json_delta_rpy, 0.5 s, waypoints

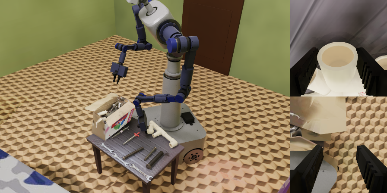R 407 -167 290, 37 26 -89, 58 -81 0, 33. L 251 214 34, -25 7 -97, -27 -96 0, 37. Base. Head 0 75. Camera 676 1684 1408, -22 -79 -56, -96 27 0

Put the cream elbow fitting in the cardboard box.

{"right": {"position": {"x": -0.1, "y": -0.2, "z": 0.0}, "rotation": {"roll": 0.0, "pitch": 0.0, "yaw": -0.1}}, "left": {"position": {"x": 8.5, "y": -1.3, "z": 95.9}, "rotation": {"roll": 0.2, "pitch": -0.2, "yaw": 1.6}, "grip": 0.00}, "head": {"pan": 0.0, "tilt": -0.1}}
